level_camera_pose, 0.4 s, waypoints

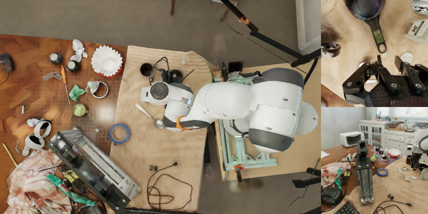R -1 1197 131, 3 100 0, 63 -1 -78, 40. Camera 1252, -1 100 8, 100 1 0
R500799283503600500563499422040

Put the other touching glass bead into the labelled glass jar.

R498801282500600501563500423040
